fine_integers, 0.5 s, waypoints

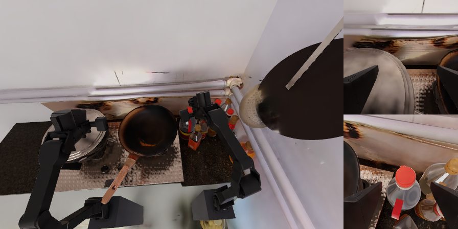R 418 -198 298, 71 19 -68, 26 -97 0, 71. L 357 307 357, 87 0 -49, 0 -100 0, 86. Camera -60 -62 885, 62 -3 -79, -6 -100 -2
41839,-19788,29779,-27597,-3630,-12106,7123,35662,30685,35738,-27080,43,-15871,8600

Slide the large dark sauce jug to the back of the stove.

44583,-19010,27413,-27545,-3639,-12201,6772,35662,30685,35738,-27080,43,-15871,8600
